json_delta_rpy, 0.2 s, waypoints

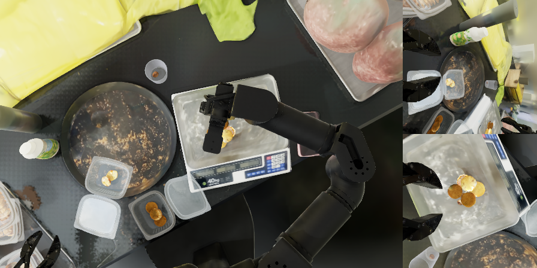R 417 -282 179, 2 1 -100, 60 80 2, 52. L 285 331 217, 62 -53 -57, -65 -76 0, 43. Camera 319 -188 1396, 5 -2 -100, -42 -91 0

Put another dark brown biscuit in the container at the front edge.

{"right": {"position": {"x": -22.2, "y": -13.9, "z": 1.0}, "rotation": {"roll": -0.6, "pitch": 0.8, "yaw": 3.9}, "grip": 0.50}, "left": {"position": {"x": 0.1, "y": 0.1, "z": 0.0}, "rotation": {"roll": -0.1, "pitch": 0.0, "yaw": 0.0}}}
